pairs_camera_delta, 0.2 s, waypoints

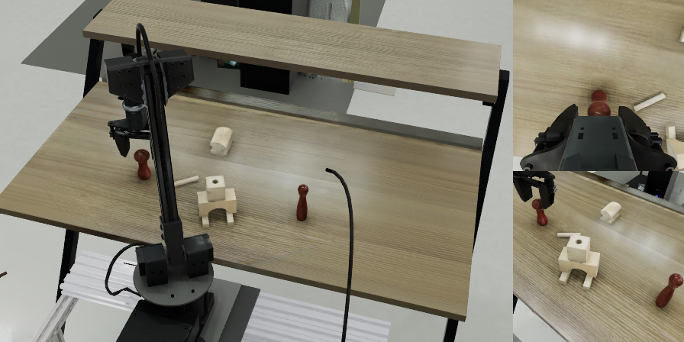R -202 -37 1232, 0 76 65, 99 7 -9, 44. Camera 839, 0 -76 -65

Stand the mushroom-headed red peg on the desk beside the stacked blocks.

position x=+2 y=+9 z=+6 rotation rx=-0.6 ry=+0.3 rz=-0.6 grip=+1
